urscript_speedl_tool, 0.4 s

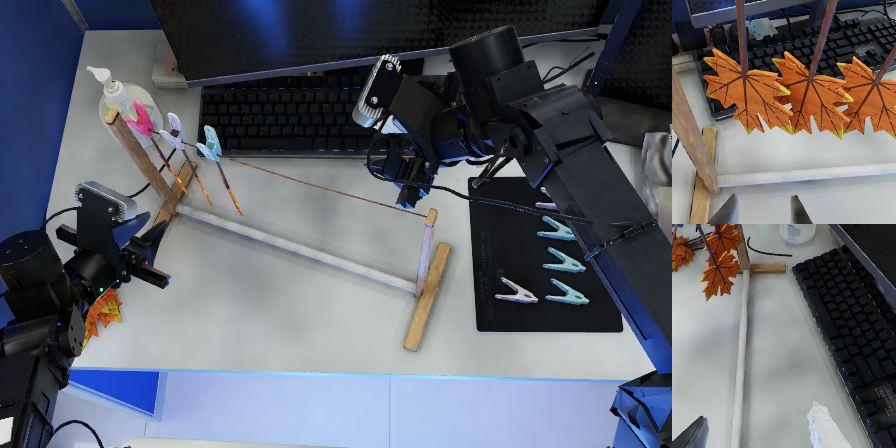R 10 698 381, -69 68 25, 36 3 93, 49. L -293 811 341, 43 45 78, 89 -8 -45, 24. Camera 987, -6 92 38, 100 6 0

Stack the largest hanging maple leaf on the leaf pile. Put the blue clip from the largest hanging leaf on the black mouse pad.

speedl(in_tool([0.106, -0.057, 0.075, 0.00, 0.33, 0.00]), a=5) # right
rq_move(109) # right
speedl(in_tool([0.060, 0.054, 0.006, -0.23, 0.40, 0.11]), a=5) # left
rq_move(184) # left
